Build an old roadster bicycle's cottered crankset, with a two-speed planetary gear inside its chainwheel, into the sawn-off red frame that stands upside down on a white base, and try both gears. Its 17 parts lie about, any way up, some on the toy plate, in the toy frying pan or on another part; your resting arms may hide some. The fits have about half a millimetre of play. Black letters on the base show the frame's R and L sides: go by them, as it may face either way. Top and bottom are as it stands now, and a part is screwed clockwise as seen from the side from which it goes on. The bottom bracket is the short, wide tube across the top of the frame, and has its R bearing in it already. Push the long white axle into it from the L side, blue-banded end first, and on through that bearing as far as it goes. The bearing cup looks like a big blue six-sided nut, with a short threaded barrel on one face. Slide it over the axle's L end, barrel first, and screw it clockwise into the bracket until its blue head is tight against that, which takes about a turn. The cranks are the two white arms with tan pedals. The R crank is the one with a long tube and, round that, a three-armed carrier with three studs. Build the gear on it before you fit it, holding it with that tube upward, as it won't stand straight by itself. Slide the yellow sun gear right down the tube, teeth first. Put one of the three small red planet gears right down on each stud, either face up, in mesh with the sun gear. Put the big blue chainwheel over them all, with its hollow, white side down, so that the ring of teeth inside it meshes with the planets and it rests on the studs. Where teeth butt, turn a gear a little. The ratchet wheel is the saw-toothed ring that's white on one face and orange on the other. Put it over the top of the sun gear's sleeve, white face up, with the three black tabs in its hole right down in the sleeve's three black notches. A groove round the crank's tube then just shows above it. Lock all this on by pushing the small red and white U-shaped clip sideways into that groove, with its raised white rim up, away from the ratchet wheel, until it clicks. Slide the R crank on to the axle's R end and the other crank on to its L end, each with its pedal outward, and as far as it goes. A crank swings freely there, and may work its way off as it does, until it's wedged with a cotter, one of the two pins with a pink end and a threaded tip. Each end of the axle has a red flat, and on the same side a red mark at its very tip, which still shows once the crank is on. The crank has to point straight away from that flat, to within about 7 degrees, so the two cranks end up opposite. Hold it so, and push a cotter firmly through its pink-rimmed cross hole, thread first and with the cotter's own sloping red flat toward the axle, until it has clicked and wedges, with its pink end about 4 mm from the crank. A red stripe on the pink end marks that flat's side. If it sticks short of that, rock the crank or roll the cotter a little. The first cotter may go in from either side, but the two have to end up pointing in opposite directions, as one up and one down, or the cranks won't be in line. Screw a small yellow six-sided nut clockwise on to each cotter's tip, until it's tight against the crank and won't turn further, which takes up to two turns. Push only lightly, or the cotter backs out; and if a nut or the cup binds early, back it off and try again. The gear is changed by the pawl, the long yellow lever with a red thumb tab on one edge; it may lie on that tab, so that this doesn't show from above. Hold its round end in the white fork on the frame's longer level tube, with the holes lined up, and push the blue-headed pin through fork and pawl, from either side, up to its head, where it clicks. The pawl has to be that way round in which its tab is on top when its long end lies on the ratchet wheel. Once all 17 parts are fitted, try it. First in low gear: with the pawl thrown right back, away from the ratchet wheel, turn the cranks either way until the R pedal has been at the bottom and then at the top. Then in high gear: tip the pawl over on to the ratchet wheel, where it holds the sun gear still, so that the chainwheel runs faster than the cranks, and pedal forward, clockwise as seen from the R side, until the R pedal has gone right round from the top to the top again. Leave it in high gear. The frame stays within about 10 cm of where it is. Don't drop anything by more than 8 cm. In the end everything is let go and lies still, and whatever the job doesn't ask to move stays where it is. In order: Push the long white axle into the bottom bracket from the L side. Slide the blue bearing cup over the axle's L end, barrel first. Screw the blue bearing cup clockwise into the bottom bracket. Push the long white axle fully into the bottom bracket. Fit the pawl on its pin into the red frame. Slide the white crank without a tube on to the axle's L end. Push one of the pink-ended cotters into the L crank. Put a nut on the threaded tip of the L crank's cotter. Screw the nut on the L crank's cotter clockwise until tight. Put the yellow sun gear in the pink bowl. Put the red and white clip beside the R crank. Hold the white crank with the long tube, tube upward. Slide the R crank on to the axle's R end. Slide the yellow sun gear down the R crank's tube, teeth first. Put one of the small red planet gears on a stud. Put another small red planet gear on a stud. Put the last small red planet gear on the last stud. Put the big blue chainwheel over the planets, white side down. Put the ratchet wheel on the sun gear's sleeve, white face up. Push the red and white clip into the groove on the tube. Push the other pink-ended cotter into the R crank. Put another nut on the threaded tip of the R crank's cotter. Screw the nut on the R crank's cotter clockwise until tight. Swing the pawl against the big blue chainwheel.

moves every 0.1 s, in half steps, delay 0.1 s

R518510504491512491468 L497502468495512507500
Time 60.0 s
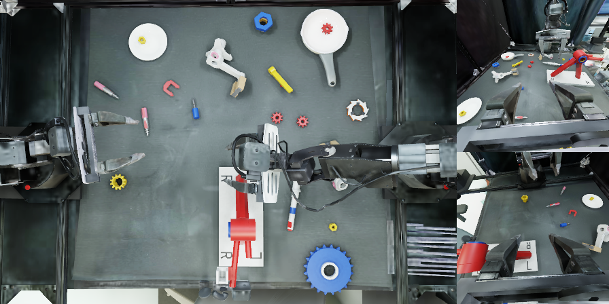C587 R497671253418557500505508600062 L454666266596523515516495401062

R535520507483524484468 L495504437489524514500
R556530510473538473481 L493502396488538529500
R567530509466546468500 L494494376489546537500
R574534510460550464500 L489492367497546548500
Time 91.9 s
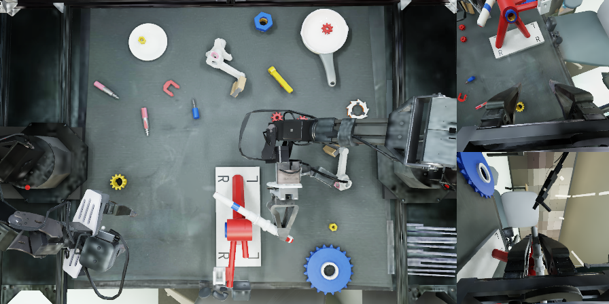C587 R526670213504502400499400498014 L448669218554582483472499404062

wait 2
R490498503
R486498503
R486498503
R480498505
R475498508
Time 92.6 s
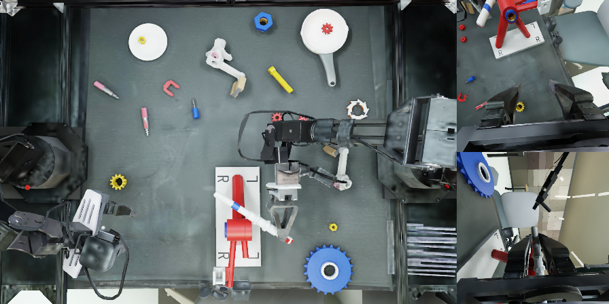C587 R526670213505502400500400498014 L448669218554582483472499404062

R500500500500500500490
R500500500
hold
hold
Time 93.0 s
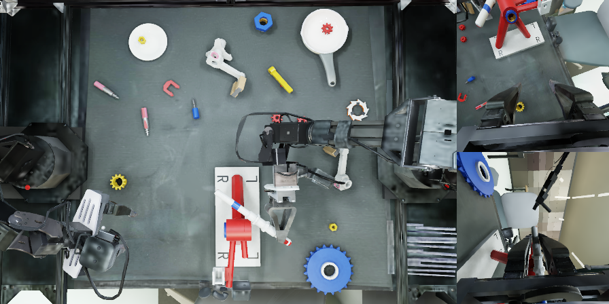C587 R526670212506502400499400498014 L448669218554582483472499404062

R493498504
R487498504
R484496504
R480496505
R476496505
R476498510
R471494514499504503490
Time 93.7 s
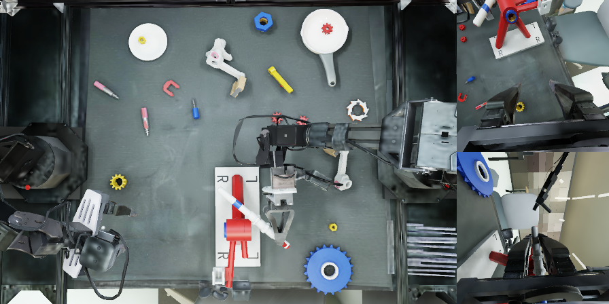C587 R525670210508502400499400498014 L448669218554582483472499404062

R469496518499506503490
R500500500500500500490
R500500500
hold
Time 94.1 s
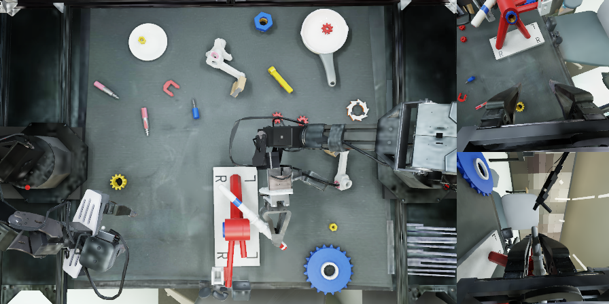C587 R524670210508502400499400498014 L448669218554582483472499404062

R497496504
R497496504
R493496504
R487496504
R487496504
R483496506
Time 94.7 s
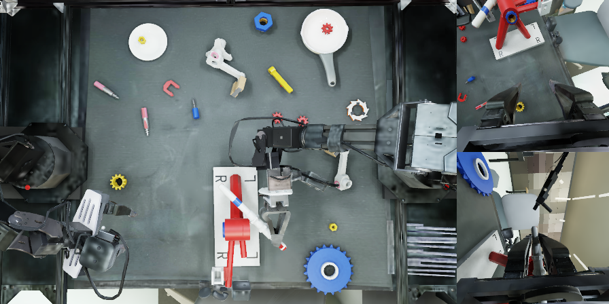C587 R523670210509502400498400498014 L448669218554582483472499404062

R478494509500502504490
R479496508
R500500500500500500490
R500500500
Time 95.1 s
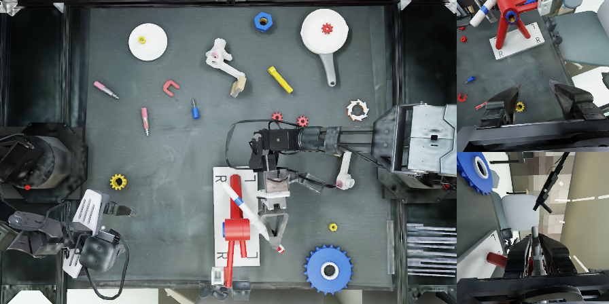C587 R523670209510502401499400498014 L448669218554582483472499404062

hold
R497498504
R497498504
R497498504500500500517
